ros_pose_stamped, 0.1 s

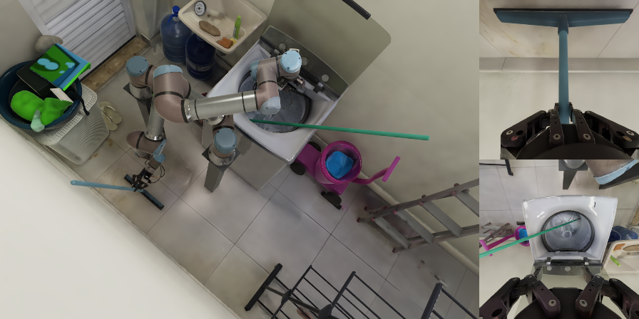R 369 -360 1307, 48 -2 -88, 0 100 -2, 87. L -443 71 309, -92 0 -39, 0 -100 1, 24. Camera -504 -521 2448, 33 7 -94, 63 -76 16
right_pose: {position: {x: 0.3690, y: -0.3596, z: 1.3075}, orientation: {x: -0.002, y: 0.969, z: -0.009, w: 0.245}}
right_gripper: {position: 0.0872}
left_pose: {position: {x: -0.4426, y: 0.0709, z: 0.3087}, orientation: {x: 0.834, y: 0.000, z: -0.552, w: 0.003}}
left_gripper: {position: 0.0240}

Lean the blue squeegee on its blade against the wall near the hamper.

left_pose: {position: {x: -0.4439, y: 0.0707, z: 0.3058}, orientation: {x: 0.834, y: 0.000, z: -0.552, w: 0.003}}
left_gripper: {position: 0.0000}
